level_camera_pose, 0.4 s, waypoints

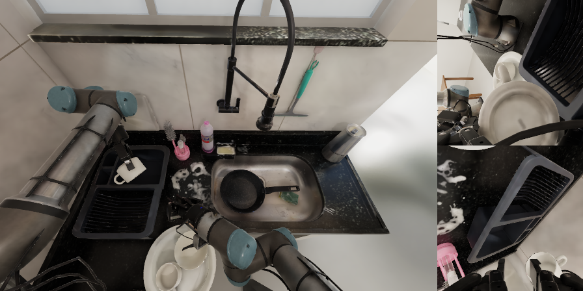R -157 605 174, -73 44 52, -67 -58 -47, 35. L -324 578 288, 42 61 -67, -35 79 51, 83. Camera 866, 1 82 57, 100 -1 0
R461651294427544552433442453035 L419644322542561433465579551083

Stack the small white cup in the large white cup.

R453640301426504567449432448035 L431632314553524419495597526043
